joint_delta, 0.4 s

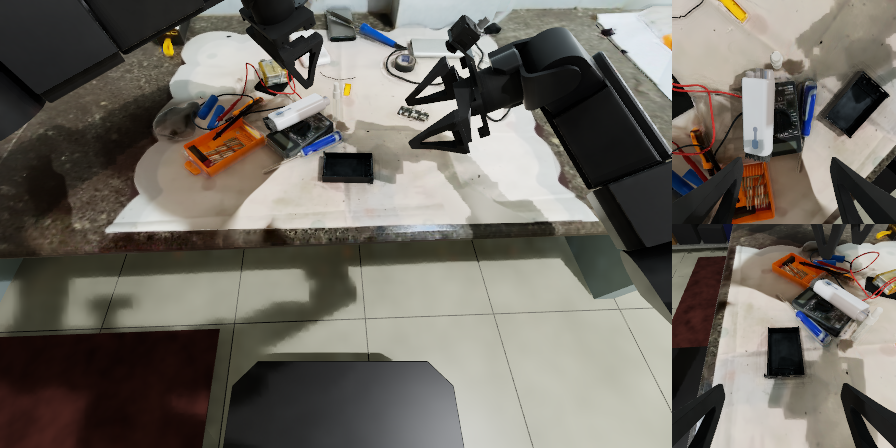R joints -42 28 30 -77 -71 64 65, 576 -98 128, 6 84 -54, 100 -6 1, 89. L joints 76 -24 -74 71 78 -9 -84, 668 87 147, 9 -19 -98, -81 -58 4, 67. Torso joints 122. Base. Camera 217 23 438, 50 0 -87, 0 -100 0

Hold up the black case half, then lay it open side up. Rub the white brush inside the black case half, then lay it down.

R524408474572652561437499 L499542473326568343549493
